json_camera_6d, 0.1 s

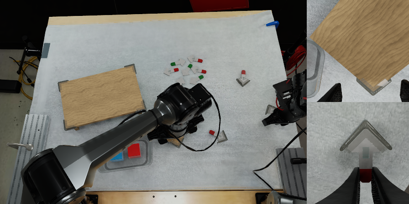R 397 57 823, 3 35 94, 93 -34 10, 12. L 61 93 756, 2 37 93, 94 -33 10, 60. Camera 837, -2 -36 -93
{"right": {"position": [0.397, 0.057, 0.823], "rotation": [-0.358, -0.871, 0.337, 0.933, -0.343, 0.104], "gripper": 0.012}, "left": {"position": [0.061, 0.093, 0.756], "rotation": [-0.345, -0.870, 0.351, 0.938, -0.330, 0.105], "gripper": 0.060}}

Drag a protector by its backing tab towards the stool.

{"right": {"position": [0.358, 0.074, 0.810], "rotation": [-0.379, -0.863, 0.335, 0.925, -0.363, 0.112], "gripper": 0.000}, "left": {"position": [0.051, 0.077, 0.749], "rotation": [-0.385, -0.859, 0.337, 0.923, -0.369, 0.112], "gripper": 0.060}}
